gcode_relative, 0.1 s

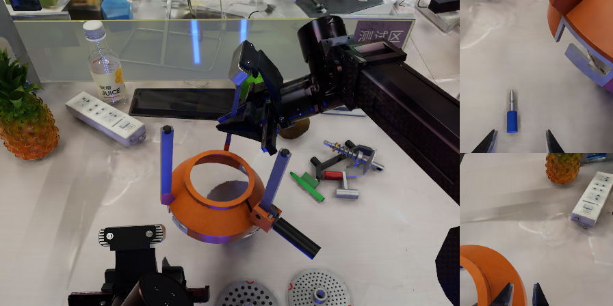R 488 -25 182, 7 87 -48, 99 -14 -10, 14. L 309 85 78, 84 3 -55, 3 -100 -1, 32. Camera 71 -26 604, 65 -1 -76, -1 -100 0

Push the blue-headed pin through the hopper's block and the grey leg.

T1 G91 G1 X0.2 Y-0.1 Z0.6 A0.0 B-0.2 C-0.1 S0.0
T2 G91 G1 X0.1 Y1.5 Z-3.7 A0.0 B-0.1 C0.7 S33.3
